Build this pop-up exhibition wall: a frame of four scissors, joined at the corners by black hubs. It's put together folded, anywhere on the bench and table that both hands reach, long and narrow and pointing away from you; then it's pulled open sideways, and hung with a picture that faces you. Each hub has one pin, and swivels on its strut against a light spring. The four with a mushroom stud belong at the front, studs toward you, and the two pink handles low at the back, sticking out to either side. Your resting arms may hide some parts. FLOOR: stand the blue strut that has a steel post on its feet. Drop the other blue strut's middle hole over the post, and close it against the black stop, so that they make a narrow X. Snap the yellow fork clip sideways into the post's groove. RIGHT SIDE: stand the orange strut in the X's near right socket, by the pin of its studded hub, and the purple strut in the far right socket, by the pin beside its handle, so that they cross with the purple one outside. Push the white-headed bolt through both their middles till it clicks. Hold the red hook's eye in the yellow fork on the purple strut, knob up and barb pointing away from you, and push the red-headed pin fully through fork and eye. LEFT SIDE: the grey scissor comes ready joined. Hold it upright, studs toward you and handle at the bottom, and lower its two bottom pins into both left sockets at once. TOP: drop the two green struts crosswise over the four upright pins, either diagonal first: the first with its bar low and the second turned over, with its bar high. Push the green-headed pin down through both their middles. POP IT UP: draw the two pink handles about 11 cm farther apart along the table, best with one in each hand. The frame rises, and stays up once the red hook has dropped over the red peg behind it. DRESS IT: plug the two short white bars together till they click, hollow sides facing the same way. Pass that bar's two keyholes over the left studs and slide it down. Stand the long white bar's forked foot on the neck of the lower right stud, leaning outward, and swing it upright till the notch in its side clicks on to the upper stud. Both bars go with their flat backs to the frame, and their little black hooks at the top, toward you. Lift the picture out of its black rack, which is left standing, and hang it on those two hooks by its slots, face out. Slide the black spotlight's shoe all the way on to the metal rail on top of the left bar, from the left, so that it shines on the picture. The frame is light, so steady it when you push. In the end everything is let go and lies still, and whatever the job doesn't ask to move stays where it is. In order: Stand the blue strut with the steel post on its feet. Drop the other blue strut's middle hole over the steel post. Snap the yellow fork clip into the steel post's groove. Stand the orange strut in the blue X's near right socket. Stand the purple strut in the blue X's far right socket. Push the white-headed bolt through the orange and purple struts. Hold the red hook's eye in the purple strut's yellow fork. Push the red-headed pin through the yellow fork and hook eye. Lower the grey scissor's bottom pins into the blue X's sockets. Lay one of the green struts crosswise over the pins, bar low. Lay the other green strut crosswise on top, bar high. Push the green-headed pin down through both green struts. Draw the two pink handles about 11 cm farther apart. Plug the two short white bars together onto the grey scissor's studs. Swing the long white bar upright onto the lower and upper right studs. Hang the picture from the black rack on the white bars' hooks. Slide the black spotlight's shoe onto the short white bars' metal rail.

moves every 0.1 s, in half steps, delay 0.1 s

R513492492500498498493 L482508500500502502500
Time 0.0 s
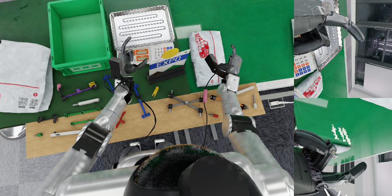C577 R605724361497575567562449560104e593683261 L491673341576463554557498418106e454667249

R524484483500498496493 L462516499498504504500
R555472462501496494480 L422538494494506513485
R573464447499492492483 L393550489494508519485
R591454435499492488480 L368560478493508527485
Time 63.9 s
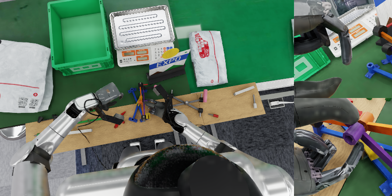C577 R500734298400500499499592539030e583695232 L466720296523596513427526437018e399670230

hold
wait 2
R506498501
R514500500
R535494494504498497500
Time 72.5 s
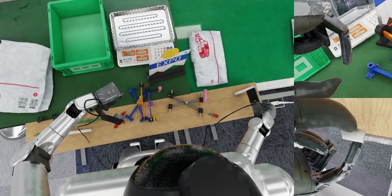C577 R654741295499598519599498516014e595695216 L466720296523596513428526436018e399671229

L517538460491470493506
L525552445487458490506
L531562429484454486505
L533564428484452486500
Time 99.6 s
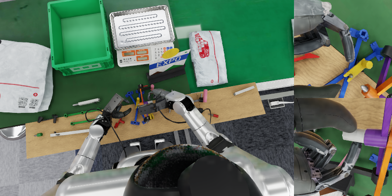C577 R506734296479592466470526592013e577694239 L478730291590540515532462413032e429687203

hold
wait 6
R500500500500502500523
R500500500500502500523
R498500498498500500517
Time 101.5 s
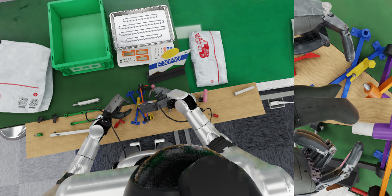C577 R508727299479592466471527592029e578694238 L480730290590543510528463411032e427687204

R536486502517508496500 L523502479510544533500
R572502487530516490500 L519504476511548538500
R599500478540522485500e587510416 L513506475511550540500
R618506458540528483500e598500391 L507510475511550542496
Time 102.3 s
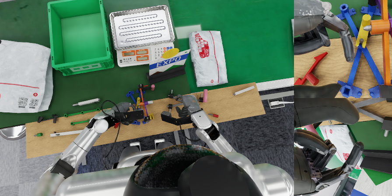C577 R543724292490598516504484599029e602692210 L485735277545584470480476405031e418683217

R625536447497524496500 L477516487514546548500
R626536461492520497500 L471514492514544550495
R625538465486518496500 L468512496514542548495
R626540473482514496500e534464466 L468508502514540546500
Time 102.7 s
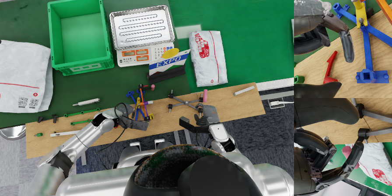C577 R568730284495598517521485597029e613684195 L479740273501595469458472413027e416680226

R624540479482512498500e533468478 L467504504514536546500
R611536485484510500500 L477500507512526534500
R596530492484506498500 L487498506507518521500
R565520496490504499500 L493498505505510511500e510504497
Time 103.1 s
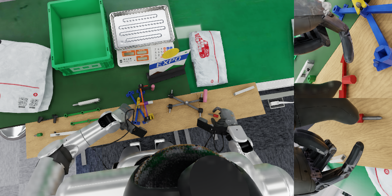C577 R594738280496600504529498596029e620678192 L473741272467592480448464422026e417678232

R540512499494502499500 L499498506e509508489
R518506498 L506500497
R508502501 L504500497
hold
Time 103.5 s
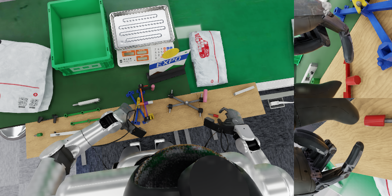C577 R599740280496600501530500595029e623676193 L473741273465592482447465423026e418679231

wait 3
L498504500
L494508499
L494510497
L492510497500498500500
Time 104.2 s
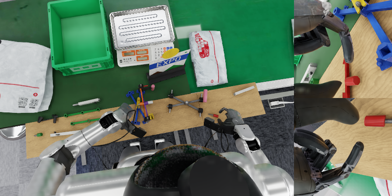C577 R599740280496600501530500595029e623676193 L472742273465592482447465423026e418679231

L493512495
L491512495
L492508497
L492508497e503506488
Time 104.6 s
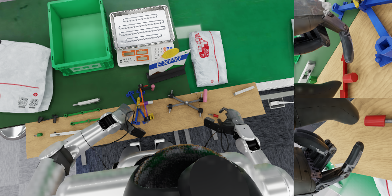C577 R599740280496600501530500595029e623676193 L471743272466592482448465422026e418679230

L492512497498498502500e503506488
L495514491
L497508496
L496508498500500500493
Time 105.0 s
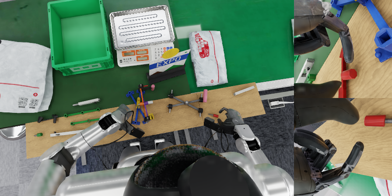C577 R599740280496600501530500595029e623676193 L470745272465592481449464422026e418680229

L494512497500500500493
L493512495
L495512495
L496512498
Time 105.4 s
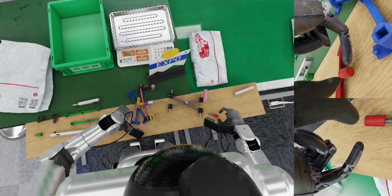C577 R599740280496600501530500595029e623676193 L469747271465592481449465422018e418680229

L496510498
L498508498
L500506498
L500506500
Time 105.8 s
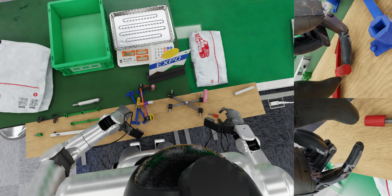C577 R599740280496600501530500595029e623676193 L469749271465592481449464422018e418680228

L500504500
L500504500e505504493
L500504500e505504493
L500506496
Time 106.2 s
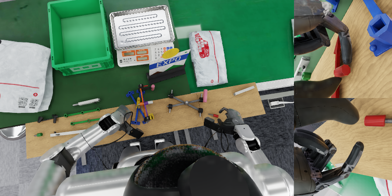C577 R599740280496600501530500595029e623676193 L469749272465592481449465422018e418680228

L500500500
hold
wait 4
L500500500502500500483
L500500500502500500483
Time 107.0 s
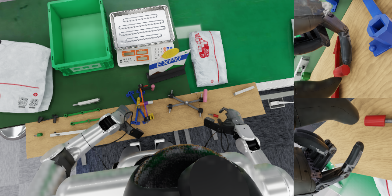C577 R599740280496600501530500595029e623676193 L469749272465592481449464422012e418680228

L500500500500500500491
L500500500500500500491
L500500500502500500491
L500494502
L500488500
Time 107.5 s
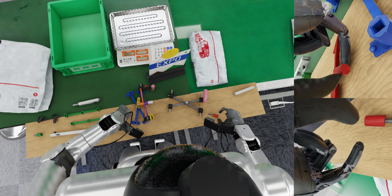C577 R599740280496600501530500595029e623676193 L469749272465592482449465422012e418680228

L498472500
L498460500
L500464500
L500472500
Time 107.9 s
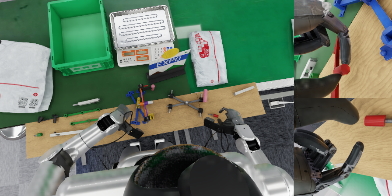C577 R599740280496600501530500595029e623676193 L469742272465592482449465422012e417680227

L500486500
L498496500
hold
hold
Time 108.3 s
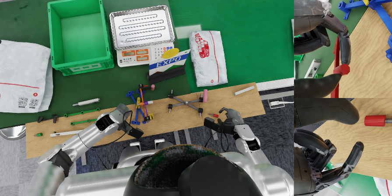C577 R599740280496600501530500595029e623676193 L469740272465592482449465422012e416680227

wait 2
R500508500
R498518502
R496532503498498498492
R494542503498498498492
R496534503500498500495
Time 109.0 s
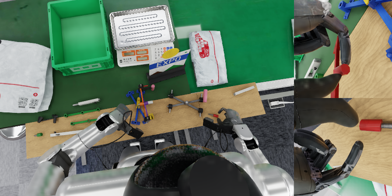C577 R599744280497600500529500596022e622678194 L469740272465592482449465422012e416680227

R496526501
R496514500
R494508497
R496504500500500500483
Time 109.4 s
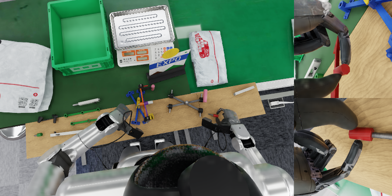C577 R599749281497600501529500596018e620680196 L469740272465592482449465422012e416680227

R498502500500500500483
R496500500500500500490
R496502498498500500490
R496502498498500500491
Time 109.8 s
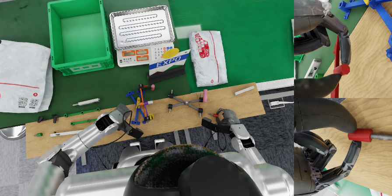C577 R599749281497600501529500596012e620680196 L469740272465592482449465422012e416680227

R498494498
R498488498
R500474498
R504460500
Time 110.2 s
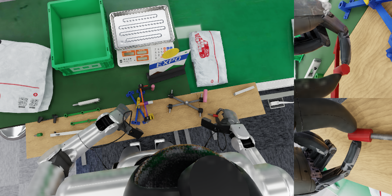C577 R598746280497600500529501596012e621679195 L469740272465592482449465422012e416680227

R504462500
R504470499
R504486499
R504496499
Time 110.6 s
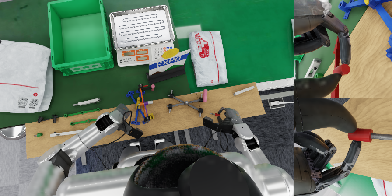C577 R598740281497600500529501596012e623677194 L469740272465592482449465422012e416680227

hold
hold
hold
hold
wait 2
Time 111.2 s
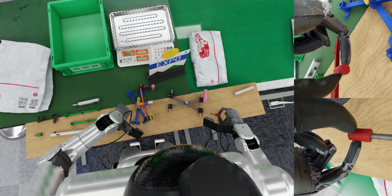C577 R598740280497600500529501596012e623677194 L469740272465592482449465422012e416680227

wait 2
R480496502504496502491 L512486497499498490491
R460492501506492503491 L523472495498496482491
R418486498509484507491 L545448495498494464491
R387478500513478510491 L563430496498492449491
R367474500517474510491 L569422509497488441491
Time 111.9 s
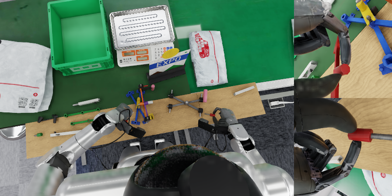C577 R587738280495600504521497598012e621678194 L476732271485597480446475420012e415680225

R363472503519474510491 L572422519494488437491
R361472503517474512491 L570426535494486437491
R361470503517474512491 L569428543494484437491
R361470503519472512491 L565440548493482439491
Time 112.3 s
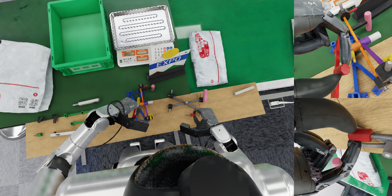C577 R556733280485598515500484599012e613685197 L492714278537590477449499414012e418682222

R361470503519472512491 L562450552491480440491
R374474505515476510491 L553472545491474442491
R387474504513478510491e475526557 L548488536491470442491
R423482505509486507491e493516556 L537518507488472452491
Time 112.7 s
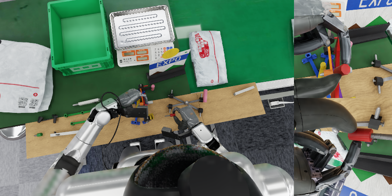C577 R530728279475594522484474595012e605690204 L502706288575564484469513406012e426684220

R457488507508490503491 L530532490489472460491
R481494504504496500491 L521534480491480475491
R492496501 L513528479494488487491e513506475
R496498500e512498520 L505512491497496496491e501502492
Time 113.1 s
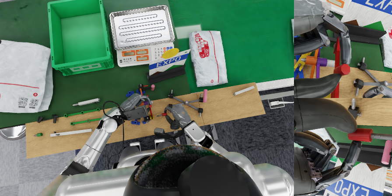C577 R525726280473593524481471594012e605692210 L506712286588547493486512402012e432687213

R496498500e514498520 L503506494
hold
hold
hold
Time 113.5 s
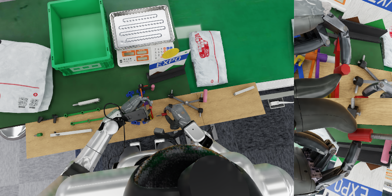C577 R525726280473593524481470594012e606692211 L506713285588547492486511402012e433687212

hold
hold
hold
hold
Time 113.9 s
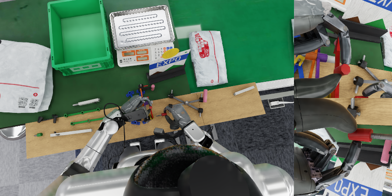C577 R525726280473593524481470594012e606692212 L506713285588547492486511402012e433687212

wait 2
L500502500
L500506500500500498491
L500508500
L500510500
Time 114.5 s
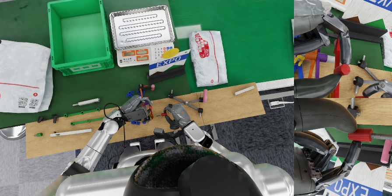C577 R525726280473593524481470594012e606692212 L506714285588546493486511402012e433687213

L500512500
L500510500
L500510500
L500512500
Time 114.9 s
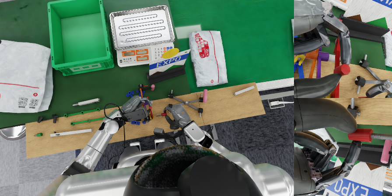C577 R525726280473593524481470594012e606692212 L506716286588546493486512402012e433687213

L502510498
L502506498
L502506498
L500504498
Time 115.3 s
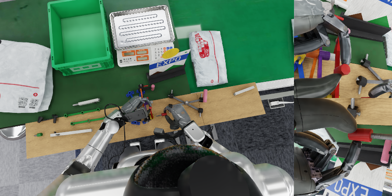C577 R525726280473593524481470594012e606692212 L506718286588546493486511402012e434687214

hold
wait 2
R498502500
hold
R494500497 L500502498
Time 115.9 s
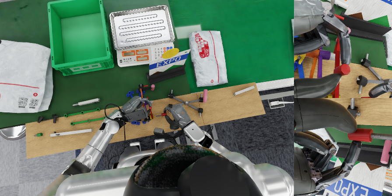C577 R525726280473593524481471594012e606692212 L506718286588546493486512402012e434687214

R492500497e505500511 L500504498
R493500495e504500513 L500504498
R494500497502502500491 L500504498
R494500497
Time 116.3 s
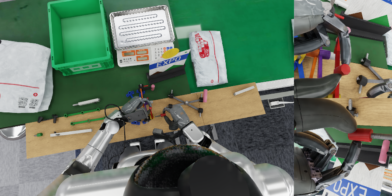C577 R524726279473593525482470594012e606692213 L506718285588546493486512402012e434687214

R495502495
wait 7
R498500500
R492500499
R488500499
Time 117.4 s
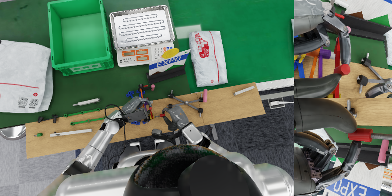C577 R522726279473593525482470594012e605692213 L506718285588546493486512402012e434687214

R492500499
R492498499
R488498499
R490500499e499502512
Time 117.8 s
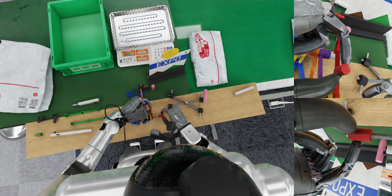C577 R520726278473593525482470594012e604692213 L506718285588546493486512402012e434687214

R492500499e501502512
R494500499
hold
hold
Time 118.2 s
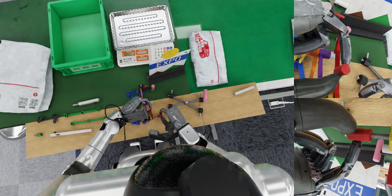C577 R519726278473593525483470594012e603693214 L506719285588546493486512402012e434687214

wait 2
L500498500500502498514
L500498500500502498514
L500500500500500500511
hold
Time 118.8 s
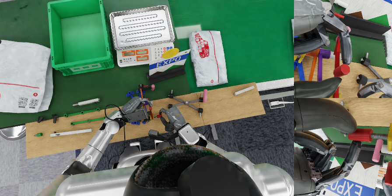C577 R519726278473593525482470594012e603693214 L506718285589546492485512402018e434687214

hold
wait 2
L492500501
L486502502
L475502505
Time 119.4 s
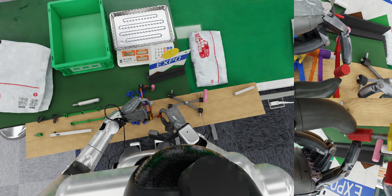C577 R519726278472593525482470594012e603693214 L506718285589546492485512402019e433687214

L469502506
L474496495498492500489
L484490482496484500489
L485500458492472497486
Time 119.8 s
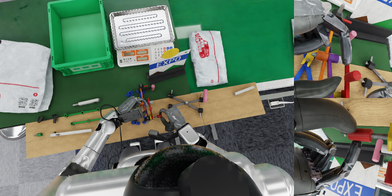C577 R519726278472593525482470594012e603693214 L501717284589545496490511401010e431687208

L481512443489462495492
L486534436486464496500
L489548442486468496500
L498540464490478497500
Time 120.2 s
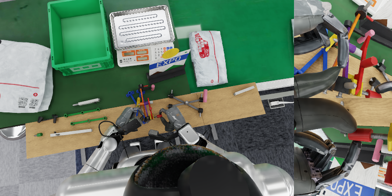C577 R519726278472593525482470594012e603693214 L497722274589543517516504401000e434687193

L505532476494486497500
L507516493498492498500
L508508497
L504500502
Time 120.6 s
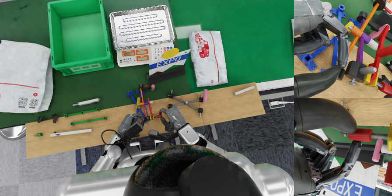C577 R519726278472593525482470594012e603693214 L499726271588542521522501403000e438687189

hold
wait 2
L500502502
L502502502498500502500
L502502502
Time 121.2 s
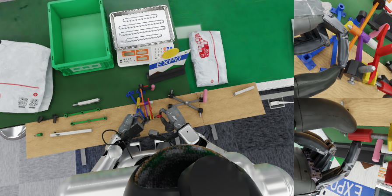C577 R519726278472593525482470594012e603693214 L499726271588543521523501403000e438687189

L504500502
hold
hold
hold
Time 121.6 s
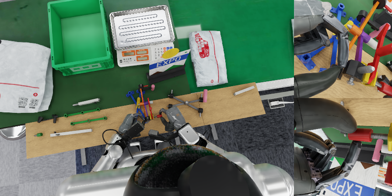C577 R519726278472593525482470594012e603693214 L499727272588543521523501403000e438687189

hold
R502500500500502498491
hold
R498498500
R496500498
R492500497
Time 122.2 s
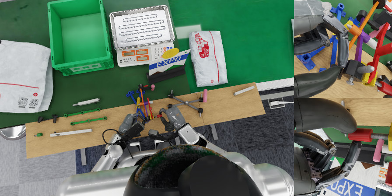C577 R519726278473593525483470594012e603693214 L499727272588543521523501403000e438687189

R488500497
R484500496
R484500496
R490500497
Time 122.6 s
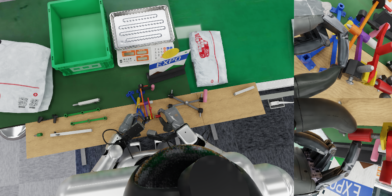C577 R517726277473593525483470594012e601693214 L499727272588543521523501403000e438687189

R490500497
R488500497
R488500497
R492500497
